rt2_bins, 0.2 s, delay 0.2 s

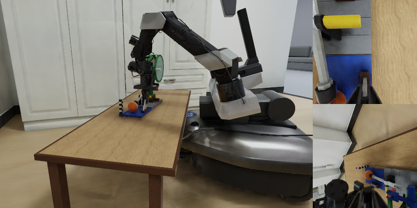R 429 -54 527, 8 76 -65, -9 -64 -76, 12. L 334 115 362, 0 0 -100, -100 10 0, 6. Camera 76 1048 600, 21 -95 -25, -98 -21 0

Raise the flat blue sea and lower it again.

0 128 128 127 128 128 128 180 128 128 128 128 128 128 255
